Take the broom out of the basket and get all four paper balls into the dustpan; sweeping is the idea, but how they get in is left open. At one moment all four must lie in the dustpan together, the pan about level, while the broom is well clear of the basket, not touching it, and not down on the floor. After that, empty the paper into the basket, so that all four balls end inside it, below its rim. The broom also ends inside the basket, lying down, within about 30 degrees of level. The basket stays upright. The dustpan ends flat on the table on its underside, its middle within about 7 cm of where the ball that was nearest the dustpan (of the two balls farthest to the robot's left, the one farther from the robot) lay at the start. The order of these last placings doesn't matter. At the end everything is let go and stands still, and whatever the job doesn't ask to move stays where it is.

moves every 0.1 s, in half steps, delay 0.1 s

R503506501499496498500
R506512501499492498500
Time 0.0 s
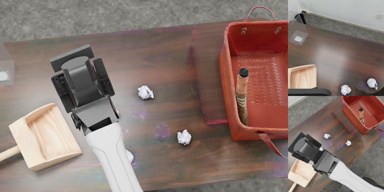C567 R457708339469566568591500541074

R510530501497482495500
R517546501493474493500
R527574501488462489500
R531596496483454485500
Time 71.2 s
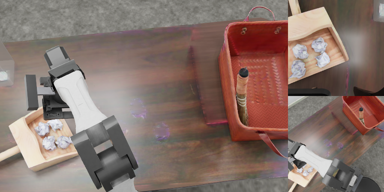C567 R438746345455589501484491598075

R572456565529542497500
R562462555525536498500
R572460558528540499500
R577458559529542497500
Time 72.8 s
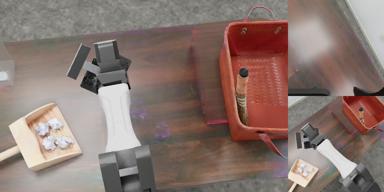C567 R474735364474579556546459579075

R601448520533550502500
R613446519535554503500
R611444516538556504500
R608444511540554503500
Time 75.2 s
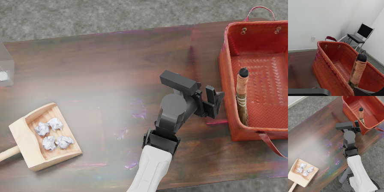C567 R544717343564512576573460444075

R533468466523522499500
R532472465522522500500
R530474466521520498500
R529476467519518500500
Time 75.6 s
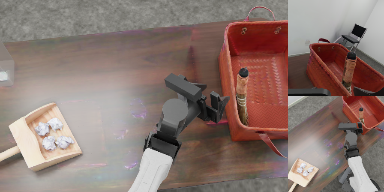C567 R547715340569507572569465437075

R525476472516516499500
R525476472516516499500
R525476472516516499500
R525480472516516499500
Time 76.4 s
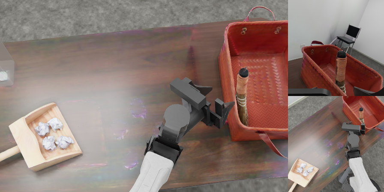C567 R549714337573502568566469431075

R513482484508510497500
R512484485506508498500
R508490490504506499500
R504496495
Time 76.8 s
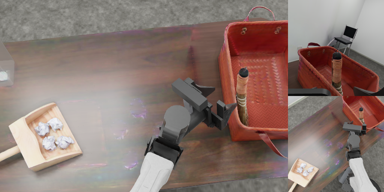C567 R551712335575500566563471428075

hold
hold
hold
hold
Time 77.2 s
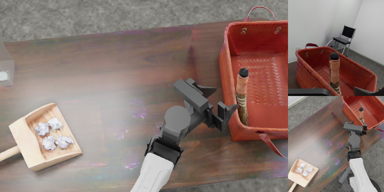C567 R551712335576499565562472427075

R523502521
R545504540
R547502543
R550488558503494498500
R552474569507490496500
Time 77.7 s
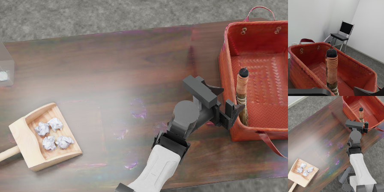C567 R557716337579503561559470425075

R542472561508490495500
R533478555507490496500
R527482549505490497500
R526484547503490498500
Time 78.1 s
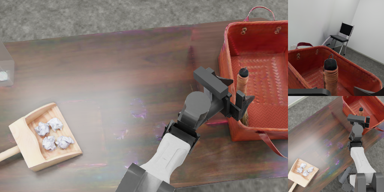C567 R565715343579502562559471425075

R522486541503492498500
R511488531503492498500
R507490529503492498500
R505490526502492499491
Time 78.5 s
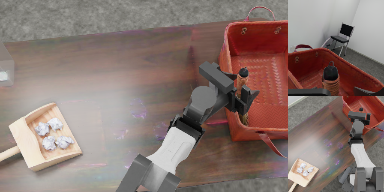C567 R567714345579501562560471425075

R504490524502492499491
R504490521502492499482
R504492521502492499482
R502494518502494499482
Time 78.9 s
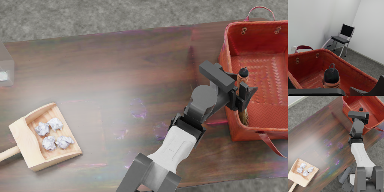C567 R568713347578501563560471426048

R499498513500496500482
R499500506500498500482
R499498503499498498482
R498498501499500498484
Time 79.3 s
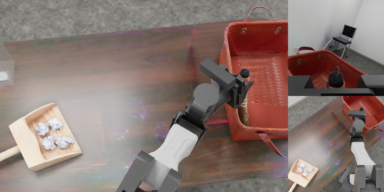C567 R568713348576501564562472427026

R498498501499500498491
R500498500499500498484
R500498500501500497491
R500498500500500500491
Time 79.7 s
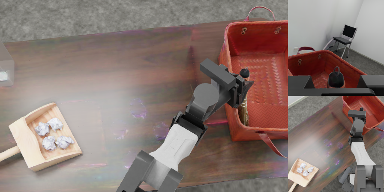C567 R568713348576501565562472427025

R505486504500500500491
R508474509
R520442520
R528422527
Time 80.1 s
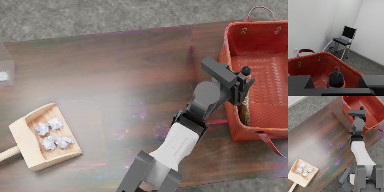C567 R569710350576499565562472427025

R529402526501500502490
R528396520501500504490
R520400508500500507490
R512402504501500509490
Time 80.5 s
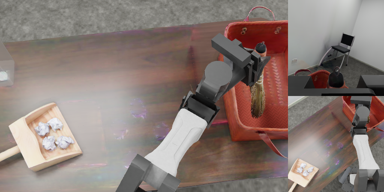C567 R573688356576491564561475425025

R506400498503500512490
R503396498505500511490
R490406499507500514490
R479422502508500516490
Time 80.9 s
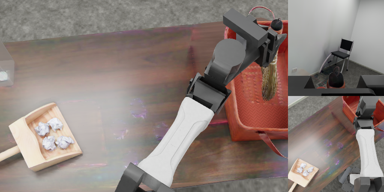C567 R575662357576485564561481423025

R454470511506502524490
R432508521504504531490
R427530524501506531490
R424536516503508529490
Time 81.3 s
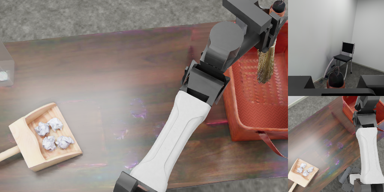C567 R566654361575487565564491424025

R428528504507514529490
R424522497511516528490
R441512491510516522490
R442510488513516523490
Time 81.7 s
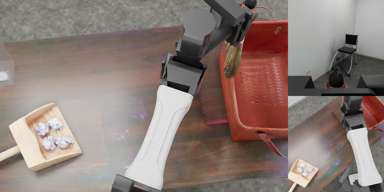C567 R555659365577494564564499423025

R440512485515518523490
R427516488518520527490
R444510487516516521490
R444518487515516523490
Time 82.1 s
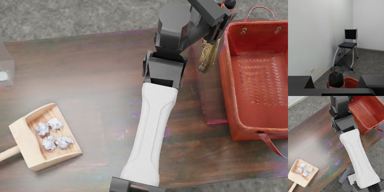C567 R541662369579499561561510421025

R446526487518518527490
R436536490518520531490
R445530493514514525490
R445534496514516525490
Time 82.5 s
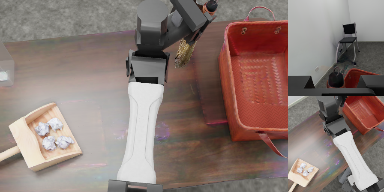C567 R534665369581503558556522420025

R446538497515518526490
R436544501516518528490
R445538500513514523490
R455536496511514521490
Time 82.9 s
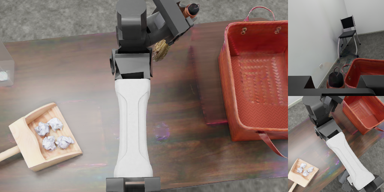C567 R523670371583508556551534421025

R464530493510516519490
R467524493511516517490
R467522493510514515490
R471522493508512512490
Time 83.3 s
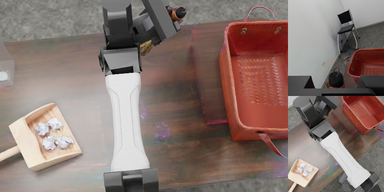C567 R517674373583513554544542421025

R479518490505512511490
R483514489505512508490
R485510488504510507490
R483512489503508505490
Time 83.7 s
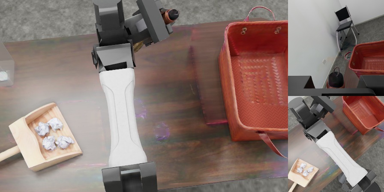C567 R513676374584516552540548422025

R485512491503508505490
R487510492502508503490
R492506491501508502490
R495502489500508500490
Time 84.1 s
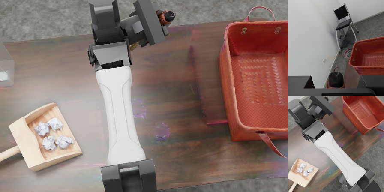C567 R510678374584518552538550422025

R500500488500506500490
R500500488502506499490
R500500488
R500500488
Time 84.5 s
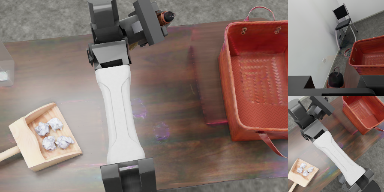C567 R510678374584518551537550422025

R500500488
R499502491
R500502493
R501502494
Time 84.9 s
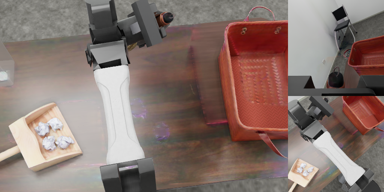C567 R510678373585517549536550421025

R501502497
hold
hold
hold
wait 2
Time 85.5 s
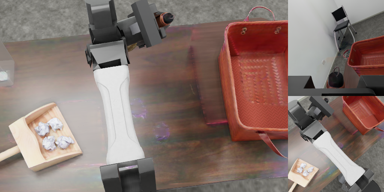C567 R510678373586517549535550421025

hold
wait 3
R507498496502502503490
R514500493503506505490
R535506484509512511490
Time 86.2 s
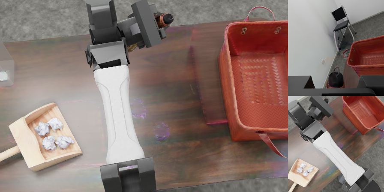C567 R510678373586517549535550421025

R551510479514520515490
R576514470520528520490
R592518461524534525490
R570514468520526520490
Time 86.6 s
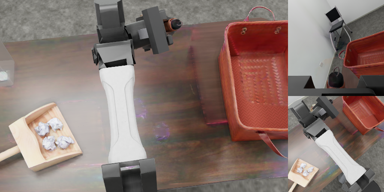C567 R519681369590521539522557421025

R566516469523524523490
R564518470525524527490
R556516475521520522490
R565516472523524523490
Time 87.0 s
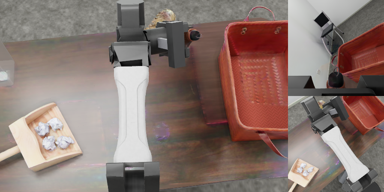C567 R530684364592526528505566425025

R566516473526526526490
R553514479523520523490
R564514477524524525490
R565514479526524526490
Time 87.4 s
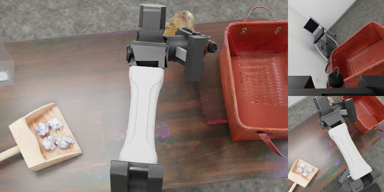C567 R538686360593531520491571430025

R556510487524520522490
R563512487525524524490
R566516488526524526490
R557516496524520522490
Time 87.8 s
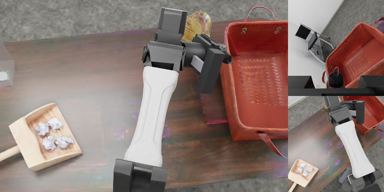C567 R548688354591539511474577441025

R566524491521520522490
R569530493520520523490
R569528496521518522490
R577526493520518520490
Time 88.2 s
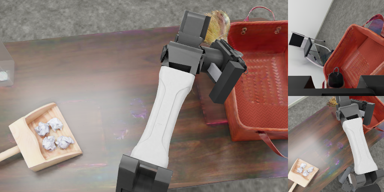C567 R558691350589546503461578451025

R577526490520516520490
R583526491522516519490
R590524491521516517490
R592524495523514516490
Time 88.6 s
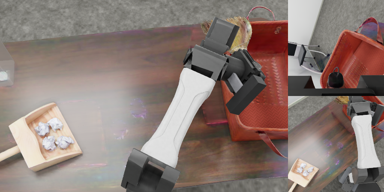C567 R568695344585553497451577459025

R593522499524514515490
R568512508523508509490
R564520513521506510490
R565532515520506513490
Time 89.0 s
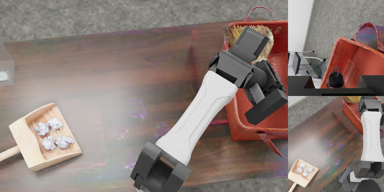C567 R579700339580559491441574467025

R568538516518508512490
R564556513513508516490
R551568516508504516490
R542564520510502515490
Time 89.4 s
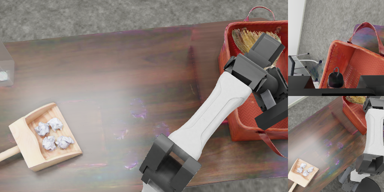C567 R586708337575565488435570470025

R538572521505502518490
R538580521499502520490
R535574520498502518490
R530580514489504524490
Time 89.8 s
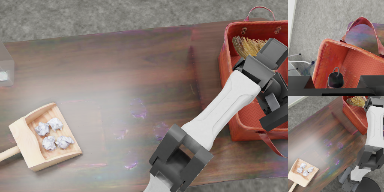C567 R589719338569571485429563468025

R528582506481504529490
R531588504478506531490
R527598497473508532490
R519600490475508528490
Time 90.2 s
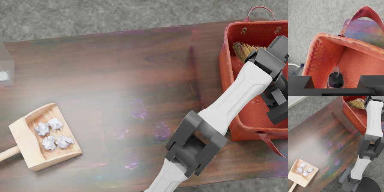C567 R594729342562576478423552464025

R516590487480506520490
R515576486483506514490
R516548487490506507490
R517550489491504504490
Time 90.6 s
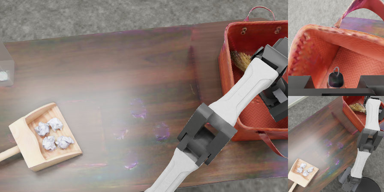C567 R595740343555578471418543462025

R516556487489504505490
R518562488488504503490
R519566490488504503490
R521568491488504503490
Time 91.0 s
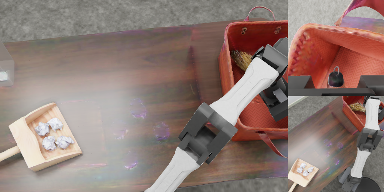C567 R596741343555578470418543462025

R519564492489502505490
R517564493489500505490
R516564492489500505490
R514562493489500505490
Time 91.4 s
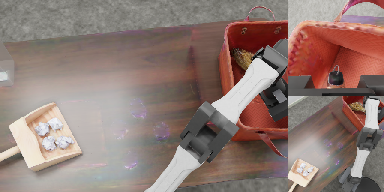C567 R597743343556577468418545464025

R513560491489500505490
R510558489487498506490
R510554489488498508490
R508552487488498508490
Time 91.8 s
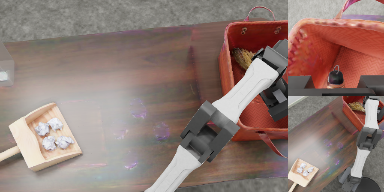C567 R598744343556576468418545464025

R508552487488498508490
R508552487488498508490
R506548487488498508490
R498538489490498507490
R490522492491496508490
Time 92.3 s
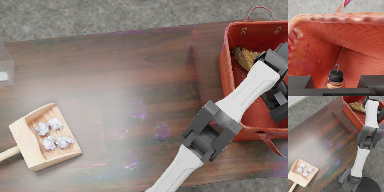C567 R601749343556576466418545465024

R484514494491494508490
R484512494493496507490
R485510495493496507490
R488510493493496507490
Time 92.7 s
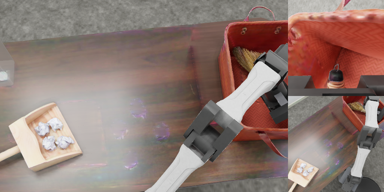C567 R601750343556575466418545465024

R488508493494496506490
R488508493494496506490
R488506493494498506490
R488506493494498506490
R490506492496498505490
R490506492496498505490
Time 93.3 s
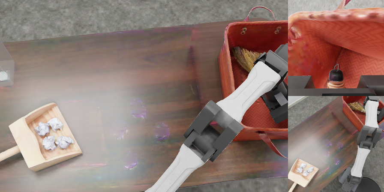C567 R601750342556575466418544464024

R490506492496498505490
R491504494
R495502496
R502496503
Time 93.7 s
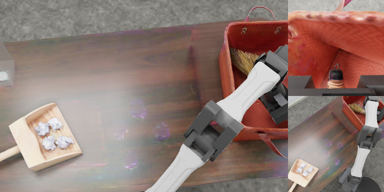C567 R599752341554576464417540460024

R504494507507504496490
R508492509507504496490
R509492511508504495490
R509490511508504495490
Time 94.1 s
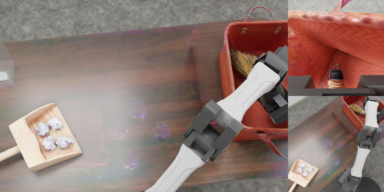C567 R599752340553576463417538459024

R509490511508504495490
R509490511508504495520
R509490511508504495520
R509490511507504493516
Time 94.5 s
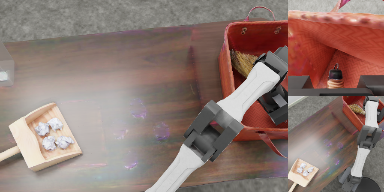C567 R598752339552577462416536459046

R514488515509502492500
R514486515509502492500
R514488515509502492500
R514488515509502492500
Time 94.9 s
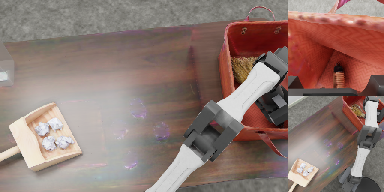C567 R598752339552577462416536459044

R513476513509502492500
R509464511507500493500
R504432507507498493500
R503400505508496490500
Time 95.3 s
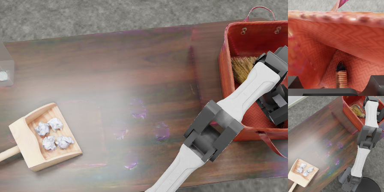C567 R599751341554576464417540461044

R497368499510494489500
R487346492511494488500
R471336488515488486500
R470362486511488488500
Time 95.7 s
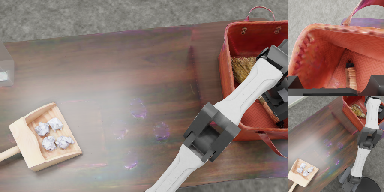C567 R601737343558575469420547464044

R462368486513482487500
R453394497515472486500
R439412502516462487500
R433406511521454484500
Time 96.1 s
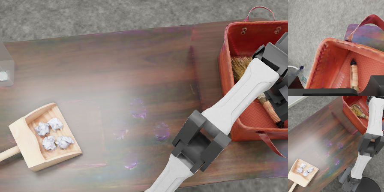C567 R593724339563574478425552460044

R438392522526450478500
R444392525527452475500
R449400524525454476500
R461422521518462481500
